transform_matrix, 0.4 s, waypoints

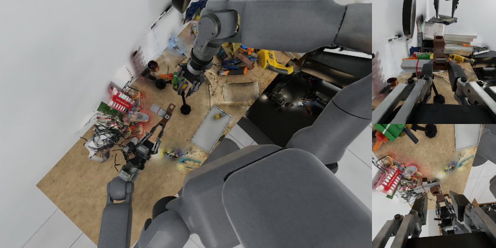R 363 26 387, -22 44 -87, -90 -43 1, 41. L 292 152 303, 58 -81 -1, -81 -58 -1, 24. Camera 172 95 1094, 11 -5 -99, -39 -92 0
right matrix: 0.373 -0.902 -0.218 0.363 -0.787 -0.432 0.440 0.026 -0.491 0.007 -0.871 0.387; gripper: 0.041
left matrix: -0.006 -0.815 0.580 0.292 -0.015 -0.580 -0.815 0.152 1.000 -0.013 -0.009 0.303; gripper: 0.024

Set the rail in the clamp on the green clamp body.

right matrix: 0.421 -0.872 -0.250 0.357 -0.760 -0.490 0.428 0.035 -0.496 0.010 -0.868 0.382; gripper: 0.040
left matrix: -0.005 -0.857 0.516 0.298 -0.004 -0.516 -0.857 0.136 1.000 -0.007 -0.001 0.304; gripper: 0.000
